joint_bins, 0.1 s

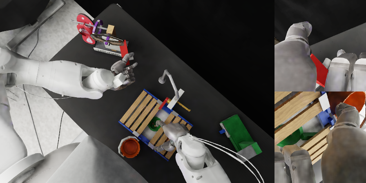R joints 93 -42 -30 102 -88 14 -3, 321 -52 95, -41 8 -91, -78 -54 31, 90, tips -58 -49 198, -54 -153 197, -19 -80 96, 0 -82 92, 20 -87 81. L joints 68 -67 -4 111 85 -20 34, 483 248 170, 99 -12 0, -3 -30 -95, 65, tips -51 65 200, -50 140 200, -17 78 100, 1 80 93, 21 83 84. Camera 261 25 998, 15 14 -98, 68 -73 0

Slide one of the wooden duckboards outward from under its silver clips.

126 128 127 126 126 126 130 252 128 128 128 128 128 128 128 128 128 128 128 128 128 128 128 128 128 128 128 128 128 128 177 128 128 128 128 128 128 128 128 128 128 128 128 128 128 128
